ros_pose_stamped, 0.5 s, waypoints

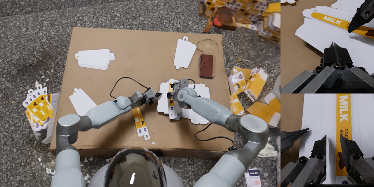R 567 -188 53, 36 18 -92, -1 -98 -19, 20. L 579 -138 42, 43 -77 -47, -87 -49 0, 0. Camera 70 0 1389, 35 0 -94, 3 -100 1
right_pose: {position: {x: 0.5674, y: -0.1875, z: 0.0532}, orientation: {x: -0.979, y: 0.021, z: -0.181, w: 0.094}}
right_gripper: {position: 0.0199}
left_pose: {position: {x: 0.5794, y: -0.1383, z: 0.0421}, orientation: {x: 0.741, y: -0.433, z: 0.443, w: 0.261}}
left_gripper: {position: 0.0000}

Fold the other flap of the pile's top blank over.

right_pose: {position: {x: 0.5673, y: -0.1886, z: 0.0542}, orientation: {x: -0.979, y: 0.021, z: -0.181, w: 0.093}}
right_gripper: {position: 0.0174}
left_pose: {position: {x: 0.5834, y: -0.1366, z: 0.0435}, orientation: {x: 0.740, y: -0.431, z: 0.445, w: 0.261}}
